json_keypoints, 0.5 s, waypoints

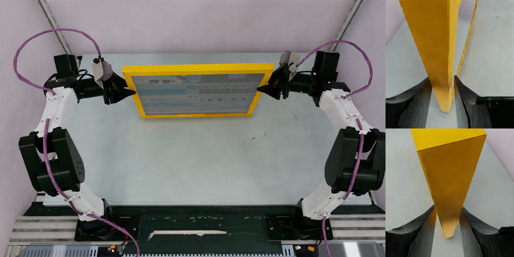R 407 -194 231, 33 93 -17, 94 -30 15, 27. L 393 227 238, 32 -94 -15, -94 -29 -16, 27. Camera -175 19 946, 50 1 -86, 0 -100 -1
{"right": {"points": [367.4, -305.7, 252.2, 384.5, -187.1, 227.7, 429.0, -201.4, 235.0]}, "left": {"points": [355.5, 339.7, 255.8, 371.4, 220.4, 234.1, 415.4, 234.1, 241.4]}}

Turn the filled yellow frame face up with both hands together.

{"right": {"points": [379.9, -306.1, 259.2, 400.1, -188.9, 240.6, 418.4, -194.6, 235.1]}, "left": {"points": [377.2, 338.8, 257.3, 399.6, 222.0, 238.4, 417.9, 228.0, 233.1]}}
